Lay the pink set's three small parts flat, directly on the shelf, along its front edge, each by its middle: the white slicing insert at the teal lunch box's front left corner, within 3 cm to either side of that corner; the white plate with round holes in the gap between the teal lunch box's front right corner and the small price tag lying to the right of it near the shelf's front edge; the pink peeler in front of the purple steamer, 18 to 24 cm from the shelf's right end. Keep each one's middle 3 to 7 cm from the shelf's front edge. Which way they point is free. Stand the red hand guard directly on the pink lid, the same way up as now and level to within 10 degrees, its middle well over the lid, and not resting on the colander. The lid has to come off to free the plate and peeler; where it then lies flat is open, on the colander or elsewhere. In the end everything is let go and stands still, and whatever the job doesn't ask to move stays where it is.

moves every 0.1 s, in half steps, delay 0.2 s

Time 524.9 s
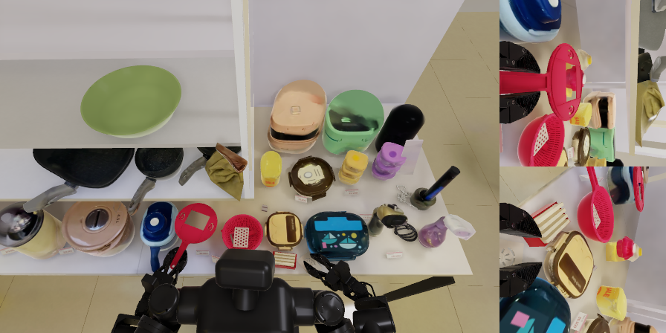C556 R556808338436545562570499572036e588748218 L427790340534520592594500465026e405730213

R495488497
R493488498500494500500
R493488498
R496490498
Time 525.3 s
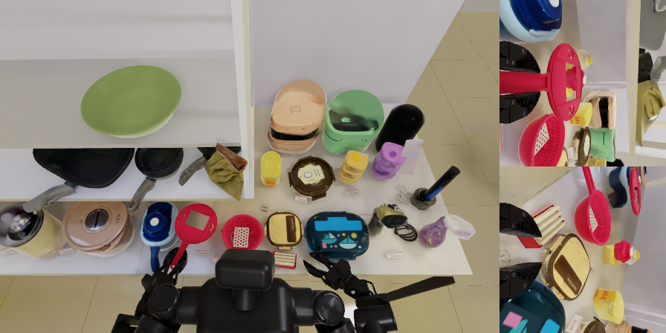C556 R555806338434545560568500574036e589747218 L427790340534521592594500465026e405730213

R496494498 Le491494505
R497500497 Le491494505
R497500497
R497500497
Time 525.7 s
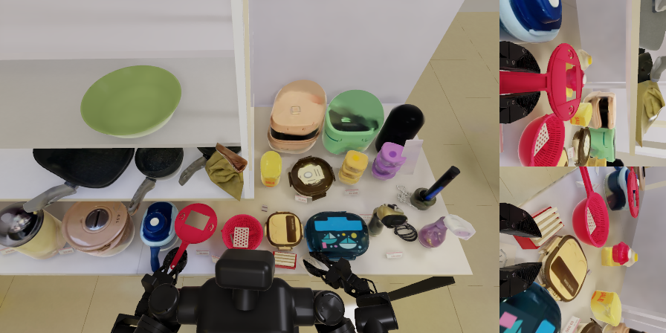C556 R555805338434545560567500574036e590747219 L427790340534521592594500465026e404729214

R497500497
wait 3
R473498514500494500500
R447496530500488500500
R438492534503486500500
R438492534503488500500
